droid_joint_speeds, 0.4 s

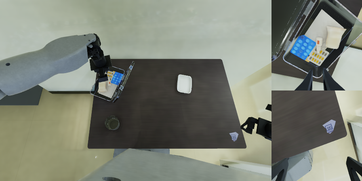R joints 59 -65 -29 127 -122 -47 -59, 279 -448 205, 9 -2 -100, -25 -97 0, 89. L joints 46 61 -70 -103 -30 -27 74, 495 283 179, -3 -3 -100, -37 93 -2, 16. Torso joints -186. Base. Head 8 69. Camera 153 67 826, 37 5 -93, 13 -99 0

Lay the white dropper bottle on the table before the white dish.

[0.00, 0.00, 0.00, 0.00, 0.00, 0.00, 0.00, 0.01, -0.07, -0.12, -0.08, 0.23, -0.38, -0.14, -0.26, 0.67, 0.000, 0.000, 0.000, 0.000, 0.00, 0.00]
